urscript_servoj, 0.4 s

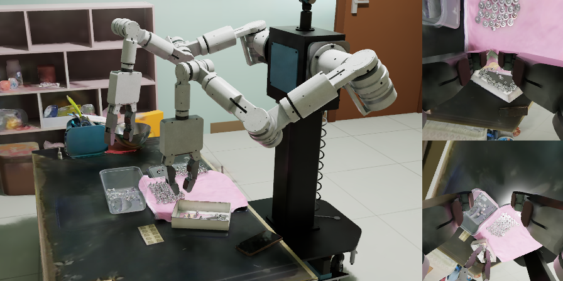R joints -18 85 68 -52 26 109 65, 692 -240 195, 18 5 -98, -77 -62 -17, 101. L joints -143 -106 150 -73 -39 109 11, 523 75 82, 4 -1 -100, -99 -14 -4, 38. Camera 986 1676 887, -32 -88 -34, -94 34 0
servoj([-0.3068, 1.4773, 1.1901, -0.9117, 0.4585, 1.9072, 1.1410]) # right
rq_move(0) # right
servoj([-2.4913, -1.8442, 2.6149, -1.2747, -0.6790, 1.9049, 0.1997]) # left
rq_move(160) # left

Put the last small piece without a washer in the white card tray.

servoj([-2.5092, -1.9061, 2.6569, -1.1529, -0.6724, 1.8043, 0.3206]) # left
rq_move(162) # left
